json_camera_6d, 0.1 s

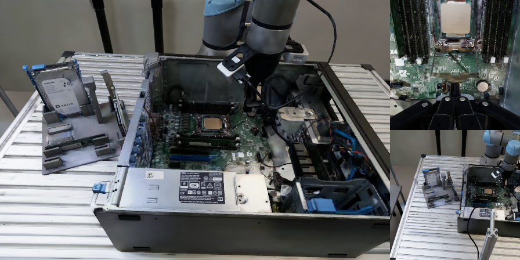R 132 -56 596, -5 69 73, 2 -73 69, 0. Camera 477, 5 -69 -72
{"arm": {"position": [0.132, -0.056, 0.596], "rotation": [-0.999, -0.046, -0.019, 0.021, -0.727, 0.687], "gripper": 0.000}}

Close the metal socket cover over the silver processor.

{"arm": {"position": [0.116, -0.061, 0.591], "rotation": [-0.999, -0.047, -0.018, 0.021, -0.726, 0.687], "gripper": 0.000}}
